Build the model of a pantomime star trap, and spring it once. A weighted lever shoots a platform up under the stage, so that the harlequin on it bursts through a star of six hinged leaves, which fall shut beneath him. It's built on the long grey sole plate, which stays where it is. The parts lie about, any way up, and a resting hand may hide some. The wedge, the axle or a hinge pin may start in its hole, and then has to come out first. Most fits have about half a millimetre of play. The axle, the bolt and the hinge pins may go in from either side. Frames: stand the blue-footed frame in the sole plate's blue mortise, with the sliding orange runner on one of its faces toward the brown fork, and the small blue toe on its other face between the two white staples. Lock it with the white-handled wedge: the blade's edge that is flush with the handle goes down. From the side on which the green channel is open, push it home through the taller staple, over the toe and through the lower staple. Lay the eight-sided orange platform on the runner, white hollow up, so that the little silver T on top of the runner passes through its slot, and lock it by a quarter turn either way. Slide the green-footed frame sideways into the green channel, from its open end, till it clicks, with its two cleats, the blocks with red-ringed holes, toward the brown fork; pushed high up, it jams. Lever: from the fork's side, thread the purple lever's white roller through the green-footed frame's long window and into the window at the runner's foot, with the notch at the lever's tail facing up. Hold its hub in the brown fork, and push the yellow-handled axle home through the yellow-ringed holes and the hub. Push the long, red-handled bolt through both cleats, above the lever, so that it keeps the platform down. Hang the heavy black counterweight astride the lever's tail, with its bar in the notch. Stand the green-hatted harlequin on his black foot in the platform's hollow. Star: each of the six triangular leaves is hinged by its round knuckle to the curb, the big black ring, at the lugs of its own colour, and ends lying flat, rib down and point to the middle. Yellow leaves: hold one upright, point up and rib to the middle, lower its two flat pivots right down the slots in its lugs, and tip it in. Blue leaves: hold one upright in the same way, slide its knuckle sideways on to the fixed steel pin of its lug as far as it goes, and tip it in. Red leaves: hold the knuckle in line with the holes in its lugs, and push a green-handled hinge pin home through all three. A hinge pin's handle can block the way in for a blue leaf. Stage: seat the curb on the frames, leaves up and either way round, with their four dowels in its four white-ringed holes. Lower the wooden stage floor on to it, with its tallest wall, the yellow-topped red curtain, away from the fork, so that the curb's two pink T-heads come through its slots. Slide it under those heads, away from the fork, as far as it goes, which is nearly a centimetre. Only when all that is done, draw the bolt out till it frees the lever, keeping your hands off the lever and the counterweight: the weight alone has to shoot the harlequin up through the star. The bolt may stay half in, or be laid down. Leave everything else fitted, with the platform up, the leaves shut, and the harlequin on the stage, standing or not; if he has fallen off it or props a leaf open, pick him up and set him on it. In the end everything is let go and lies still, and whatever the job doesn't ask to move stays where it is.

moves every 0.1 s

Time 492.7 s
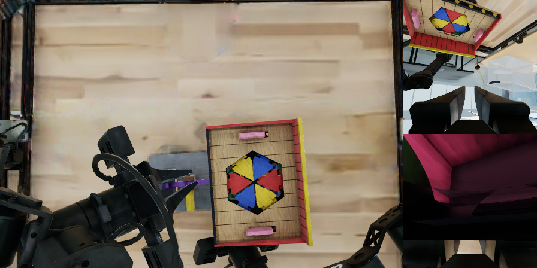C586 R504705220464569563591541506017 L493628243576557532459504591013

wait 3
R500500497499500500490
R501501495
R501501492
R501500490
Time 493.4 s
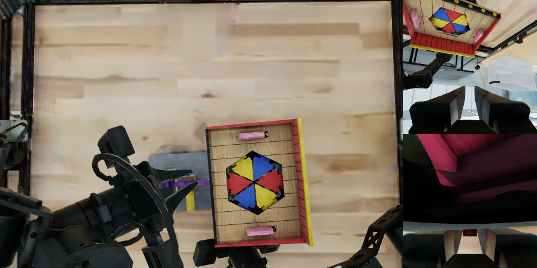C586 R504705219465569563591541506017 L493628243576557532459504591013

R501500493
R501501493
R501500492
R500500491
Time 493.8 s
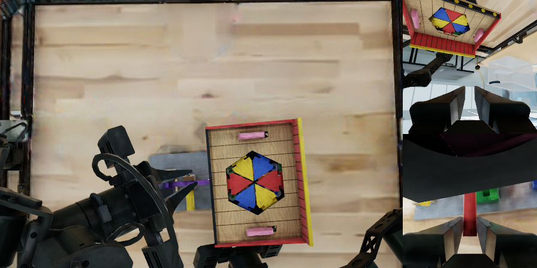C586 R505705217465569563591541506017 L493628243576557532459504591013

R501500492
R501500493
R501500492
R500500494
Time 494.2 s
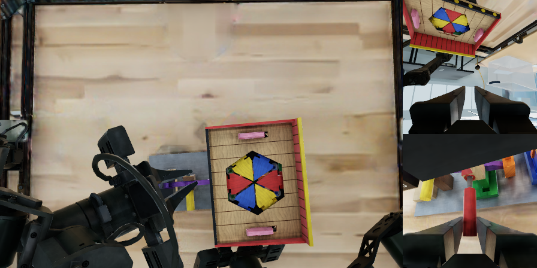C586 R505705215465569564591541506017 L493628243576557532459504591013

R501500494
R501500493
R501500493
R501500493
